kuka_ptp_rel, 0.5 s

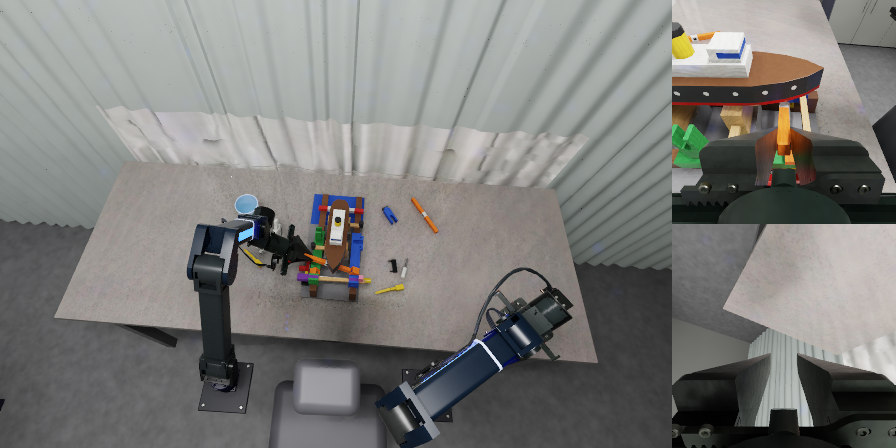R joints -56 52 50 -50 0 0, 141 -467 315, 32 -51 -80, 83 55 -2, 25. L joints -5 124 73 -37 57 -96, 353 73 141, -10 -83 -55, -99 4 11, 12. Camera -82 -27 1173, 47 2 -88, 4 -100 0

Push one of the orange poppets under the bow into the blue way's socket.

R: GRIP(25.9)
L: PTP_REL {A1 -1.04, A2 0.20, A3 -0.73, A4 2.40, A5 -0.02, A6 -1.79}
L: GRIP(0.0)
